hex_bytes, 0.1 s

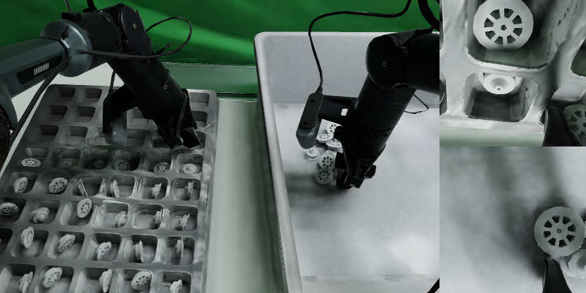R 201 482 377, -2 100 4, 35 -3 93, 34. L -46 467 441, 39 92 10, -17 -4 98, 27. Camera 509, 1 75 66, 100 -1 0

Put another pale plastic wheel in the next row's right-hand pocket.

8048048007F98067FFF4C800800800800800800995
